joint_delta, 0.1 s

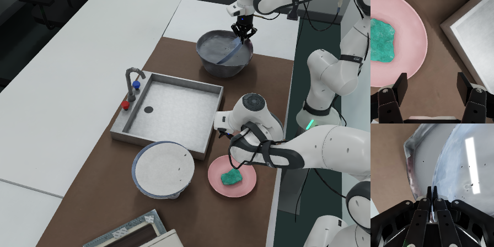R joints 39 -31 -53 -131 -25 108 -78, 418 -566 204, -5 2 -100, 98 -20 -5, 4. L joints -14 -18 -36 -141 -16 143 -89, 363 37 154, 19 -21 -96, 79 -55 27, 67. Camera 301 799 1192, 19 -60 -77, -96 -29 0

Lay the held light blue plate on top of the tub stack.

R498486515512507483505496 L497476501504472531470465
